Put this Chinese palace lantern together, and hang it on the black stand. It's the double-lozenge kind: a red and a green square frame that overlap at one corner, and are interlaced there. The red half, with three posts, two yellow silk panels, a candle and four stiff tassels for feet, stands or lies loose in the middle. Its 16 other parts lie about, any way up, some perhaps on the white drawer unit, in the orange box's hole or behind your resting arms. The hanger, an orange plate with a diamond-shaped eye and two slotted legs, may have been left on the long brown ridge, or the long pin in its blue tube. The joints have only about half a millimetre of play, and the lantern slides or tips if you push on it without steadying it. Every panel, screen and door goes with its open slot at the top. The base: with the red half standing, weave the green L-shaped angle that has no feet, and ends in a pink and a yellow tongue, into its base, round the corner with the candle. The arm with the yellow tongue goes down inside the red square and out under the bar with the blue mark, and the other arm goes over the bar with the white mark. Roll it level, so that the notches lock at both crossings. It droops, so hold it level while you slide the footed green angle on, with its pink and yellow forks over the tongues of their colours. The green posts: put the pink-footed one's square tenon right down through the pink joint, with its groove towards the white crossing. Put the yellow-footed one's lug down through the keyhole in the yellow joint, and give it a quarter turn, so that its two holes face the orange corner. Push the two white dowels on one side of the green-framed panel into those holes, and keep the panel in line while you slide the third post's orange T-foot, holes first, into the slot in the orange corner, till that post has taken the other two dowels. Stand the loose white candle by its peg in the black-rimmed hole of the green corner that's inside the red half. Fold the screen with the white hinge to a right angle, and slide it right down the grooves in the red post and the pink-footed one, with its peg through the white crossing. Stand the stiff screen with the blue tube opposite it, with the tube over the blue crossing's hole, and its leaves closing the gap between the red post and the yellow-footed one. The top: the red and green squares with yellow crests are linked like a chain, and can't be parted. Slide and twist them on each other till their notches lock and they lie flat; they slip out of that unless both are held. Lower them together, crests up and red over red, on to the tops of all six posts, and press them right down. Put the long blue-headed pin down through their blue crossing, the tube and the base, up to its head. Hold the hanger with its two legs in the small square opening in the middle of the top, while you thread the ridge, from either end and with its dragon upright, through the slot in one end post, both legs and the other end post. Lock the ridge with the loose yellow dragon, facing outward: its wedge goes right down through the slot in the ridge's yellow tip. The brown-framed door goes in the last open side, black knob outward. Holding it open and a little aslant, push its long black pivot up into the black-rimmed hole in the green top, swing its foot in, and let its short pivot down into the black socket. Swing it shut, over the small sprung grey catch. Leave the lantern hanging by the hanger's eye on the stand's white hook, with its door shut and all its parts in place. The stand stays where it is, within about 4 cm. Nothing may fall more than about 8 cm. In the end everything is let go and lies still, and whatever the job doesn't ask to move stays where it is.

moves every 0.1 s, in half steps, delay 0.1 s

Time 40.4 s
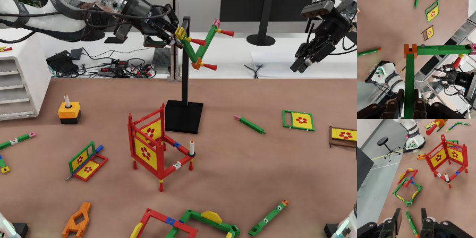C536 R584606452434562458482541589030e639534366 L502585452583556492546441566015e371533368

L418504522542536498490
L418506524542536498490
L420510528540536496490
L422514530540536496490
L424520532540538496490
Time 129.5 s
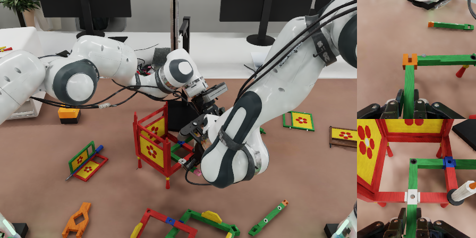C536 R508690437462585536567498575016e582549386 L542687475552570452433499426016e424601430

L478494500
L484494500
L486494502
L488494504
L488494504
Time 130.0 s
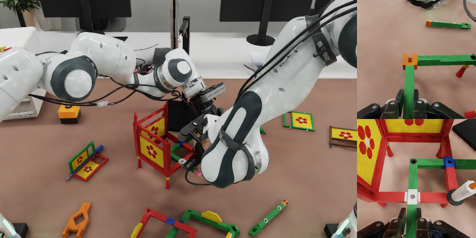C536 R508689437462585536566498575016e582549386 L540687475552571452433498426016e423599430

L490494504
L494494502
L500494498
L504496496
L506496494
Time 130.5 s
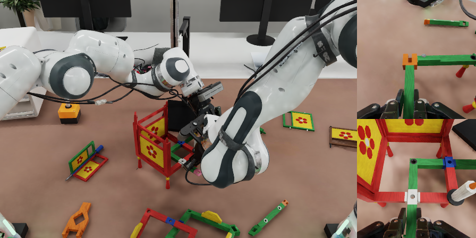C536 R508689437462585536566498575016e582549386 L538686476552571452432500427016e422597431

L506498494
L506498494
L506496496
L506498498
hold
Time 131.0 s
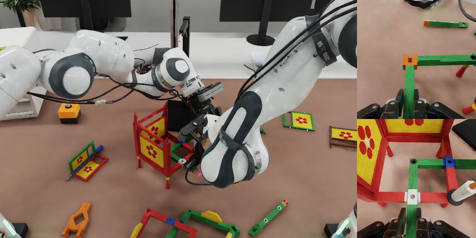C536 R508689437462585536566498575016e582549386 L539686475552570451432499427016e422597431

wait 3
R500498500
R500496500
R500494500
R500492500502500502490
R500494502
R500496502
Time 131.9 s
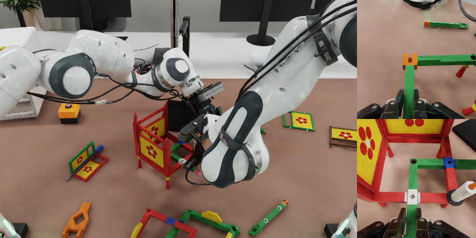C536 R508689437462585536566498575016e582549386 L539686475552570451432499427016e422597431

R498496502
R496496502
R496496502
R496496502
R496496502
R498498502
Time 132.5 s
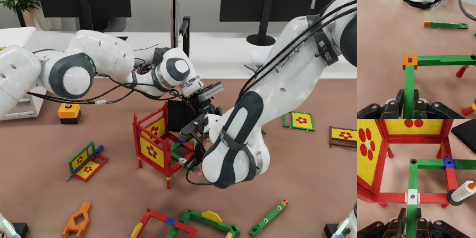C536 R508689437462585537566497575016e582549386 L539686475552570451432499427016e422597431

hold
hold
L498504498500504500490
L496506494
L492508492500506498490
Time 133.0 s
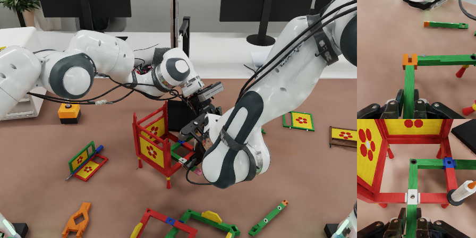C536 R508688437462585537566498575016e582549386 L539686475552570451432500427016e422597431

L490510490500508498490
L488510488498508498490
L488508488498508500490
L488508490498506500490
L488508492498506500490
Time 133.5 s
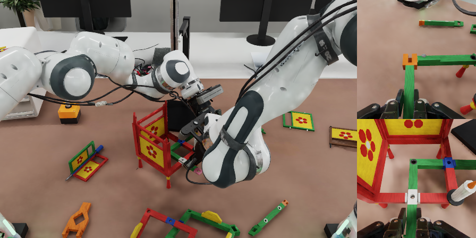C536 R508688437462585537566498575016e582549386 L538688473551569448428500430016e422598431

L490506494
L492504498
L492502500
L494500500
L494498500
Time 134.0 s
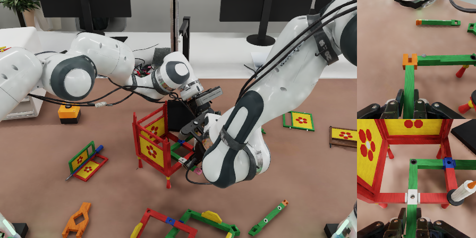C536 R508688437462585537566498575016e582549386 L537689472550569447427500431016e422599431

L494498500
L494498500
L496500500
L496500500
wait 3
L496502500
L496504500
L496504500
hold
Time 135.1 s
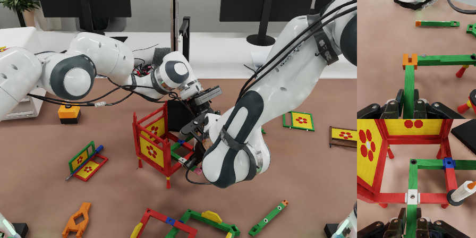C536 R508688437462585537566498575016e582549386 L537689472550568447427500432016e422599431

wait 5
L498500498
L496500496
L496500494
L494500494
L492498492
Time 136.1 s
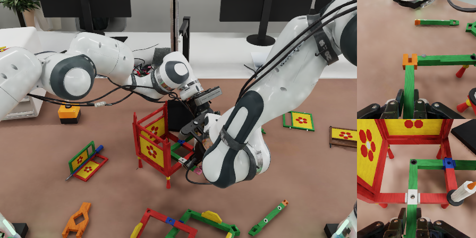C536 R508688437462585537566498575016e582549386 L537689472549569447427500432016e422599431

L492496494
L490494494
L490494492
L488494492
L488494490
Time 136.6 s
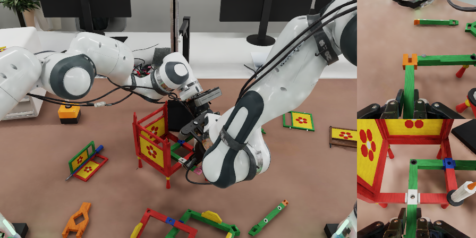C536 R508688437461585537566498575016e582549386 L536690472549569446427499432016e421598431

L488494490
L488494490
L490494490
L490494490
L490494490
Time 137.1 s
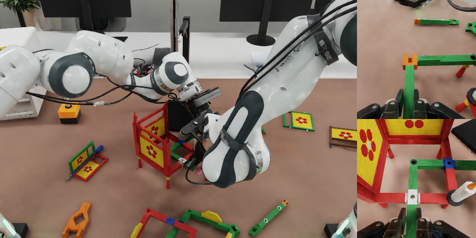C536 R508688437462585537566498575016e582549386 L536689472549569447427499431016e421597431

L490496490
L490496490
L492498490
R504502502 L494500492
R508504504 L498502492
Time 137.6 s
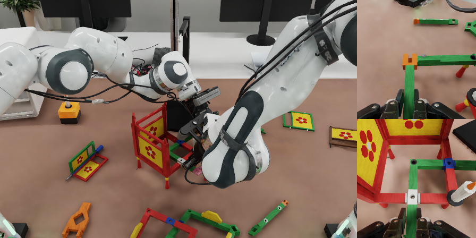C536 R507688437461585536566498575016e582549386 L535689471549570448427500431016e421594431

R508504504 L500502494
R510504506 L500500494
R510504506 L500500496
R510504506 L500500496
R510504506 L500500496
R510504506 L500500496
R510504506 L500500496
R508502506 L500500496
R508502506 L500500496
R508502506 L500500496
R508502506 L500500496
R508504506
R508506506
R508506506
R508508508
R508506508
R508504508
R508504508
R508502508
R508500508
R508498508
R508496508
R508494508
R508496508
R506498508
R506500508e500498490
R506500508e500498490
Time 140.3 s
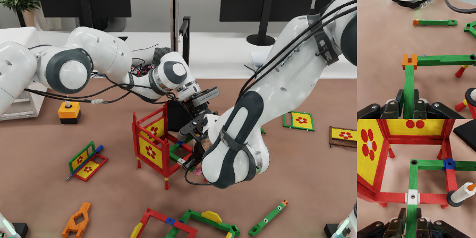C536 R507688436461585536566499575016e582549386 L535689471550569447427500431016e420594431

R506500506
R508500506 L500500496
R508500506 L500500496
R508500506 L500500496
R508500506 L500500496
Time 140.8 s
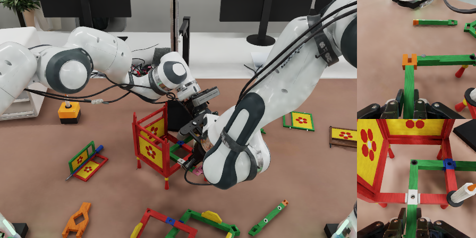C536 R507688436461585536566499575016e582549385 L535689471550569447427501431016e420594431

R508500506 L500500496
R508500506 L500500496
R508500506 L500500496
R508500506 L500500496
R508500506 L500500496
R506500506 L500500496
R508500506 L500500496
R506500506 L500500496
R508500506 L504500498
R506500506 L506502502
R508500506 L508502504
R508500506 L512502508
R508500506 L514502510
R508500506 L518502512
R508500506 L516502512
R506500506 L516502512
R506500504 L514502512
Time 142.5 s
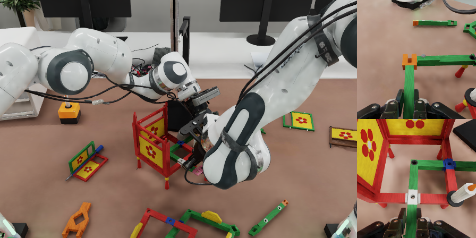C536 R507688437461585536566499575016e582549385 L535689471550568447427500432016e420595431

R506500504 L514502512
R506500502 L512502512
R506500502 L512502510
R506500502 L512502510
R506500502 L512500512
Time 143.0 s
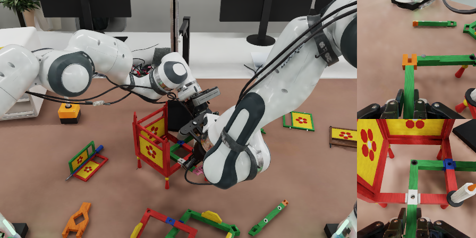C536 R507688437461585536566498575016e582549385 L535689471550567446426500432016e421597432

R504500502 L510498512
L508496510
L506494508
R496496498 L502496506
R494496498 L500496506
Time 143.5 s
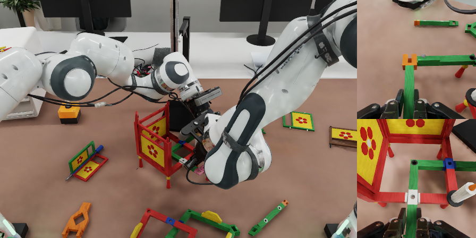C536 R509689438462585536566497575016e582549385 L537689471549568446426499432016e422599431

R492496494 L500498510
R492496494 L500500510
R492496494 L500500510
R492496494 L500500510
R492496494 L500500508
R492498494 L500500508
R492498494 L500500508
R492498494 L500500508
R492498494 L500500508
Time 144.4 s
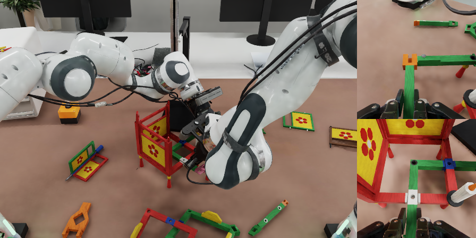C536 R509689438462585537567497574016e582549385 L537689472549569446427499432016e422599431

R494498494
R494498496
R496498498 L500498496
R496498498 L500498496
R496498500 L500498496
L500498496
L500498496
L500498496
L500498496
L500498496
L500498496
R498502502502500500490 L500498496
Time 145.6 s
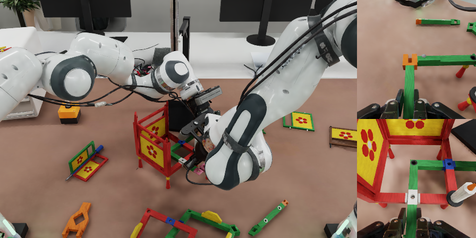C536 R508688437461585537566498575016e582549385 L537689473549569447427500432016e422599431

L500498496
R500502502504500502490 L500500496
R500504502506500502490
R500504502506500504490
R504508502506500502490
R508512504506500502490
R510512504
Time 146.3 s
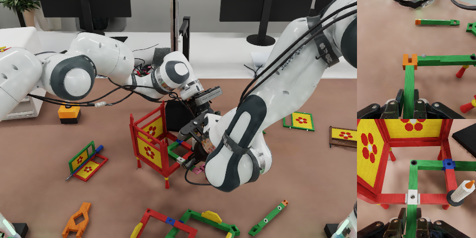C536 R507687437459583538566497575016e582549385 L537689472549569447427500432016e422599431

R512512504e488508498
R512512504
R510508504
R506500502
R500496498
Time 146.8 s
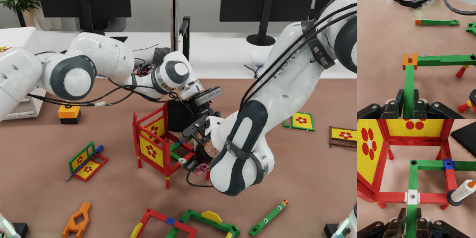C536 R508689437459582539566497575016e580550386 L537689472549569447427500432016e422599431

R498494498
R498496498
hold
hold
hold
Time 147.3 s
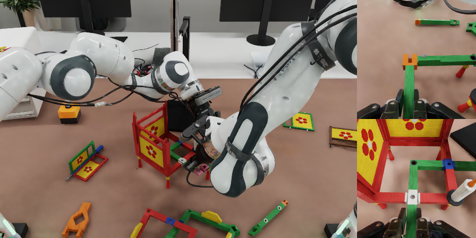C536 R508689437459582540566496575016e580550385 L537689472549569447427500432016e422599431

hold
R500496500
R500496500500500502490
R500496500
R500496500
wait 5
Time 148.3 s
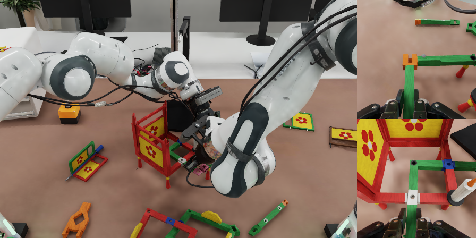C536 R508689437459582540566496575016e580550385 L537689472549569447427500432016e422599431

hold
hold
hold
hold
hold
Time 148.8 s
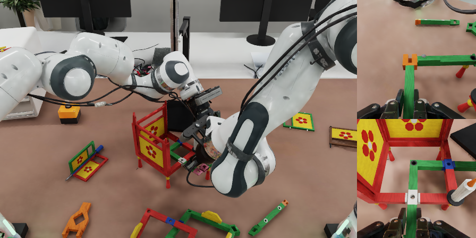C536 R508689437459582540566497575016e580550385 L537689472549569447427500432016e422599431

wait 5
L500498500
L502496500
L502494500502500500490
L502494500
L502494500
hold
hold
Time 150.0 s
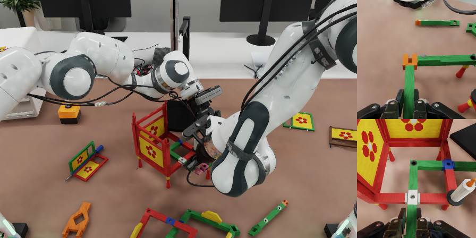C536 R508688437459582540566497575016e581550385 L537688472549569447427500432016e422599431

hold
hold
hold
hold
hold
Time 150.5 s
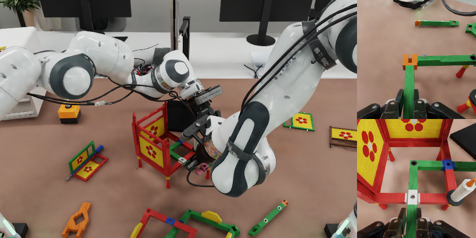C536 R508688437459582540566497575016e581550385 L537688472549569447427500432016e422598431

hold
L502504502
L500504504502498500490
L500504502
hold
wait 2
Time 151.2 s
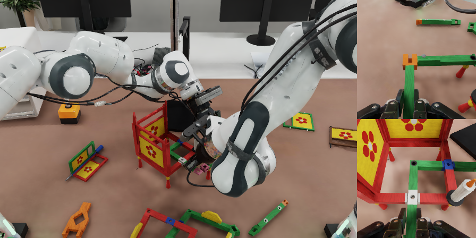C536 R508688437459582540566497575016e581550385 L537688473550569448427501431016e422598431

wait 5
L498502500
L496500498
L494500498
L492500496
L490498496
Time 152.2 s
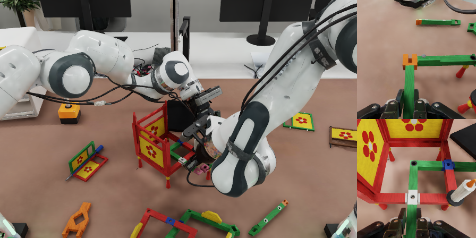C536 R508688437459582540566497575016e581550385 L537688472550569448427501431016e421597431

L490498496
L490498494
L490498494
L490498494
L488498494
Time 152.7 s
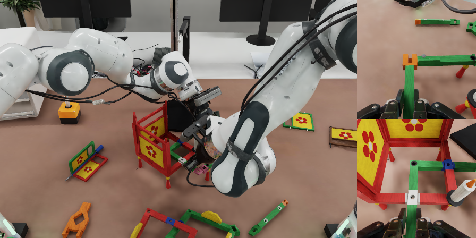C536 R508688437459582540566497575016e581550385 L536688471550570449428501431016e421595431

L488498494
L490500494
L490500494
L492500494
L492500494
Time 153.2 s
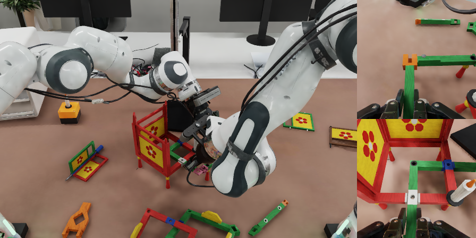C536 R508688437458582540566497575016e580550385 L535688471551570449428501430016e421593430

L492500494
L492500494
L492500494
L494500494
L494500494
R504500502 L494500494
R504502502 L496500494
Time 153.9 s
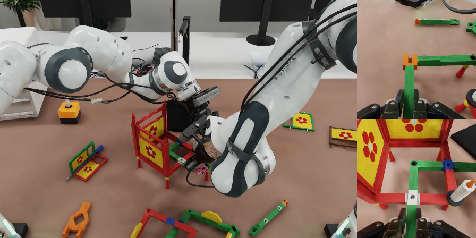C536 R507688437458582540566497575016e580550385 L535688471551570449428501430016e420593430

R504502502 L496500494
R504502502 L496500496
R506502502 L496500496
R506502502 L496500496
R506502502 L498500496
R506502504 L498500496
R506502504 L498502496
R506502504 L498502496
R506502504 L498502496
R506502504 L498502496
R506502504 L498502496
R506502504 L498502496
R506504504 L498502496
R506506504 L498502496
R506508504 L498502496
R506506504 L498502496
R506504504 L498502496
R506502504 L498502496
R506500504 L498502496
R506500504 L498502496
R506498504 L498502498
R506496504e504496486
R506494504e504494484 L498502498
R506496504 L498502496
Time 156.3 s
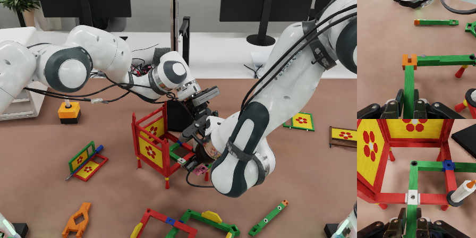C536 R507688437459582540566497575016e580550385 L535688471551569449428501431016e420593431

R504498504 L498502496
R504500504 L498502498
R504500504 L498502498
R504500504 L498502498
R504500504 L498502498
R504500504 L498502498
R504500504 L498502498
R504500504 L498502498
R504500504
R504500504
R504500504
R504500504
R504500504
R504500504
R504500504
R504500504
R504500504 L502502500
R504500504 L504502502
R504500504 L508502504
R504500504 L510502506
R504500504 L512502508
R504500504 L516502510
R504500504 L518502512
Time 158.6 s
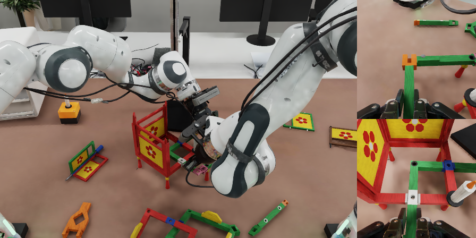C536 R507688437459582540566496575016e580550383 L535688471551569448428501431016e420593431

R504500504 L520504514
R504500502 L520506514
L518506512
L518506516
R496498496 L518506516504496504490
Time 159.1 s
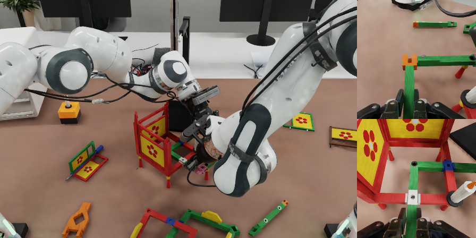C536 R508688438459582540566496575016e580550383 L535687471550568447427501432016e420594431

R496498496 L518506516504496504490
R496498496 L518506518504496504490
R496498496 L520504520504496504490
R494498496 L520500520506496502490
R494496498 L518496522506496500490
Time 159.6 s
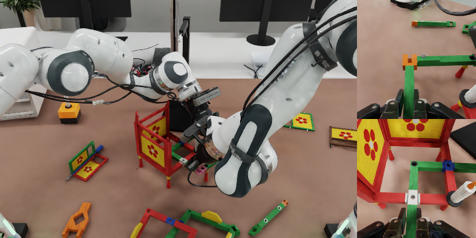C536 R509689438459582540566496575016e580550383 L535689470549568446426499432016e421596431

R492496498 L516492522506496498490
R488496496 L512490520506496498490
R486494494 L510492518504496498490
R484496490 L508494516
R484496488 L506494514
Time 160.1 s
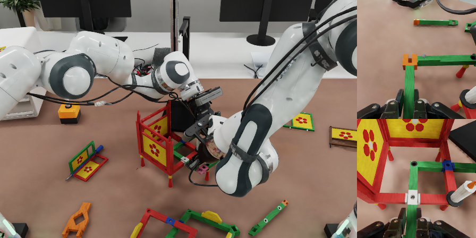C536 R510689439460582541567496574016e580550384 L537689471548569447426500432016e422598431

R484496488 L506496512
R484498486 L506496512
R486498488 L506496510
R488500492 L504498504
R500500504 L500502490
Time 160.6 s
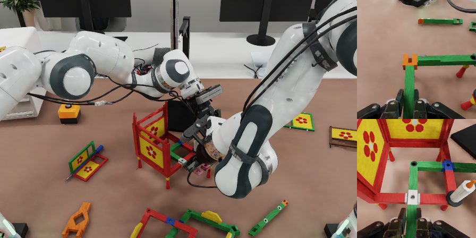C536 R507688436458581540566497575016e580550383 L537688474550570449428501431016e422598431

R510502512 L498504484
R512504514 L498502484
R512504512 L498500488
R510502510 L498496490
R506502506 L496496492
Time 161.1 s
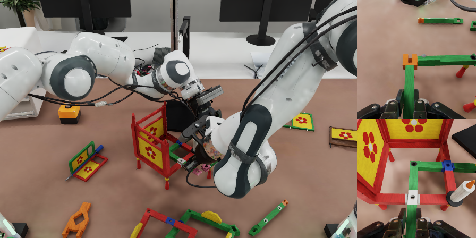C536 R507688437458582540566497575016e580550383 L538689474550570449428501431016e422599431

R504500502 L496496494
L496496494
L496496494
L496496496
L496496496
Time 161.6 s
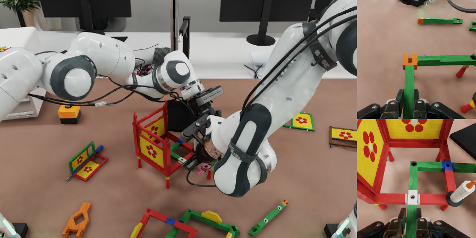C536 R508688438459582540566497575016e580550383 L538689473550570449428501431016e422599431

L498496498
L498494498
L498494500
L498494500
L496494500
L498496498
hold
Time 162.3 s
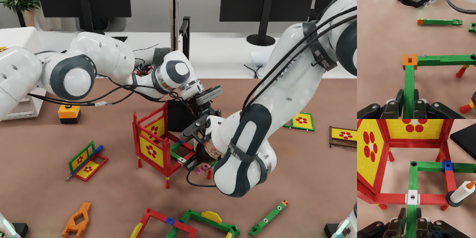C536 R508688437459582540566497575016e580550383 L537688473550570448428500431016e422598431

hold
hold
hold
hold
hold
